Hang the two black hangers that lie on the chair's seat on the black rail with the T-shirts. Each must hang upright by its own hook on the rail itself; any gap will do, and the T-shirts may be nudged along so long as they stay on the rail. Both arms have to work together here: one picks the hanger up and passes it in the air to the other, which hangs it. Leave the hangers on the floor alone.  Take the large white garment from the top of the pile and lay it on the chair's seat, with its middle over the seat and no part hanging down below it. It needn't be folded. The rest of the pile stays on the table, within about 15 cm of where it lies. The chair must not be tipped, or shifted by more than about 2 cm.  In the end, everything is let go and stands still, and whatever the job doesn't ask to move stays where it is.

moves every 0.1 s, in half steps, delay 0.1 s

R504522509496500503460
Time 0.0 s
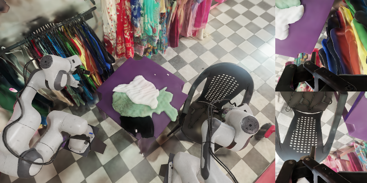C564 R623728330515587546405500531087e559685193 L407730401517589543406502533088e371684256

R509544517493502505460
R516586534485502509460
R525616548480504514462
R534646563475504517472
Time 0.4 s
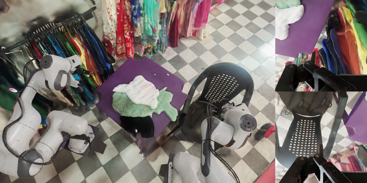C564 R624737332513590542405499531053e562680199 L407730401517589543406502533088e371684256

R538664572471506520482
R539672580469506522493
R538676585470506524500
R541672590470506524500
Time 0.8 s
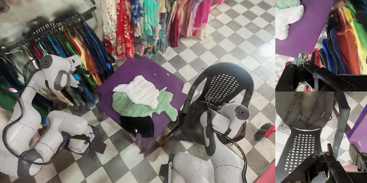C564 R627758338507595531406496533035e571667216 L407730401517589543406502533088e371684256

R543672592467506522500
R548674593469504520500
R550676593471504518500
R549680591472502515500
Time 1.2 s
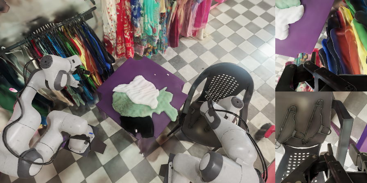C564 R631783347497599517408490538035e585659248 L407730401517589543406502533088e371684256

R548684587474502515500
R546686585478500512500
R543688581482500511500
R539690578485500509500
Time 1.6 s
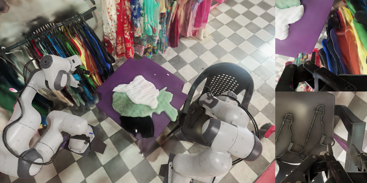C564 R636809356489599504409489541035e595666281 L407730401517589543406502533088e371684256

R534692575489500508500
R533692569495500507500
R530694564
R529682558
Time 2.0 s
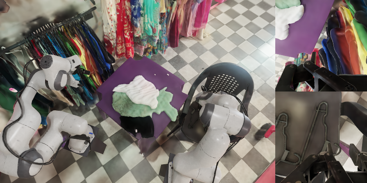C564 R639836363487599497410489541035e603683304 L407730401517589543406502533088e371684256

R526670554
R521634549
R519604545
R515562538
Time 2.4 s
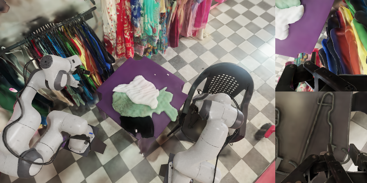C564 R641860367486599495410489541035e610701316 L407730401517589543406502533088e371684256

R512530532505502503500
R509508527505502503500
R506498523505502503500
R503496518
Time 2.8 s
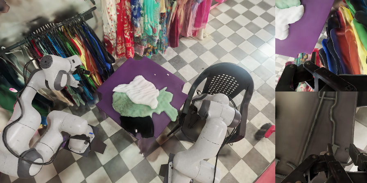C564 R643866370486599496409489541035e612707319 L407730401517589543406502533088e371684256

R503498514
R500500510
R499502504
hold
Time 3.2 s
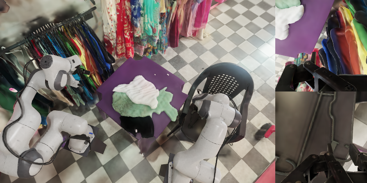C564 R643865372486599498410488542035e612708319 L407730401517589543406502533088e371684256

hold
hold
hold
hold
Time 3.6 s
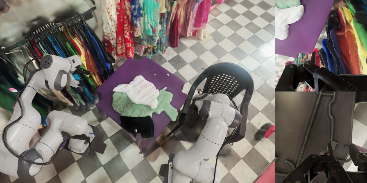C564 R643866372485599497410487542035e612708319 L407730401517589543406502533088e371684256

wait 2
R498518500
R496540499
R492574499
R490602500
R492618503
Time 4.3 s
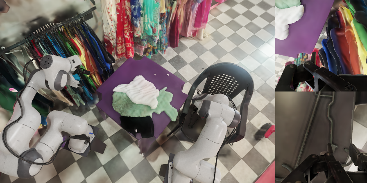C564 R641871371483599496410486542035e613712320 L407730401517589543406502533088e371684256

R495626505
R499610508505500495500
R504590511505500495500
R506560513505500495500
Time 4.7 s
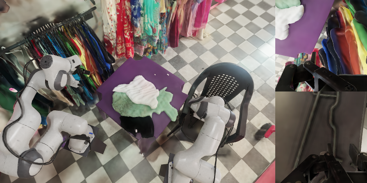C564 R638887369483598495410486542035e615725323 L407730401517589543406502533088e371684256

R509538515505502495500
R509524515505500495500
R508516513505500495500
R508512511
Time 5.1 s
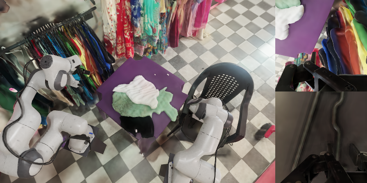C564 R638893370483598496410486542035e616731324 L407730401517589543406502533088e371684256

R508508509
R507506507
R507504505
R507504505
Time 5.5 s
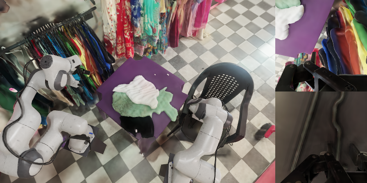C564 R638894371483599496410486542035e616732324 L407730401517589543406502533088e371684256

R505504503
hold
hold
hold
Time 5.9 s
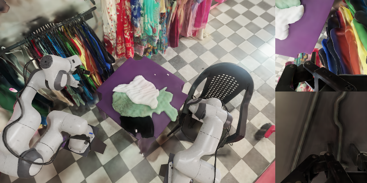C564 R639895371485599498410487542035e616733324 L407730401517589543406502533088e371684256

hold
hold
R500502498498500500464 L500500500500500500460
R500504498498500500464 L500500500500500500460
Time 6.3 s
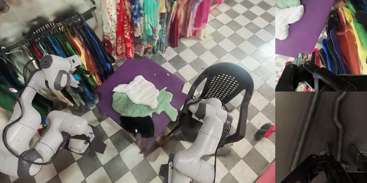C564 R639894372485599498410487541034e616733324 L407730401517589543406502533087e371684256

R494492491498500500467 L500500500500500500460
R490476481498500500477 L500500500500500500468
R473468454498500500488 L500500500500500500477
R453458431498500500494 L500500500500500500486
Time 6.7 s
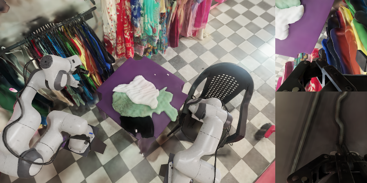C564 R639894372485599499410487541005e616732324 L407730401517589543406502533054e371684256

R451418420498500502494 L500500500500500500495
R456380417496500503494
R481334432
R500298445
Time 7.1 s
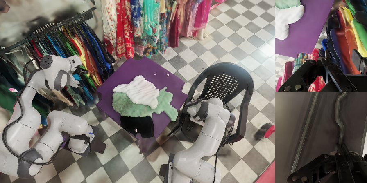C564 R634889364486599498410488541005e616723322 L407730401517589543406502533044e371684256

R512278453
R513272447
R510274441495500505494
R507280438495500505494
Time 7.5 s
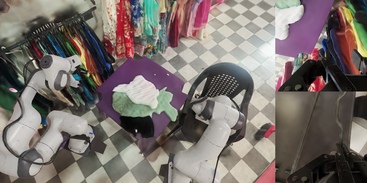C564 R639859362486599501410487542005e612698313 L407730401517589543406502533044e371684256

R501284439494496503494
R493288440494494503494
R475290444495490505494
R462292446498488509494
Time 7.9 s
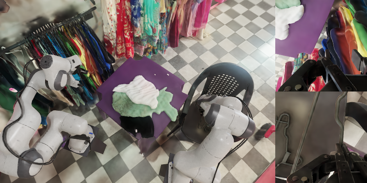C564 R642834358485599501409486539005e607680300 L407730401517589543406502533044e371684256

R438298450502480512494 L524498500499500494500
R424304453505472513494 L547496500498498490500
R402316455509460517494 L593492497498496480500
R386328458511452518494 L632490498497494472500
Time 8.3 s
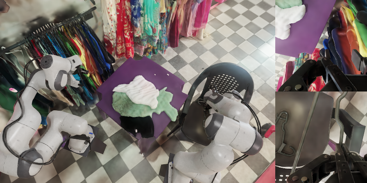C564 R637807357479598502406479528005e598666282 L409730401519588543406504533044e371684257

R365346464514444522494 L666488494495494464500
R350360471517440523494 L683488489490492459500
R335376477521436527494 L690488481486490456500
R330388481522434531494 L689486477482490457500
